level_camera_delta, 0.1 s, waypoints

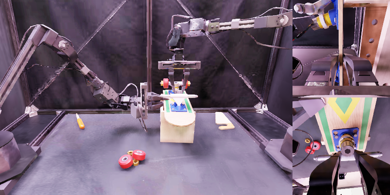R 118 213 665, -2 96 -27, 99 -1 -11, 20. L 84 277 730, 100 -1 -5, 1 100 1, 7. Camera 409, 0 34 94, 100 0 0

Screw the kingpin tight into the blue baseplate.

R503503507500590475480 L500503497501502502493
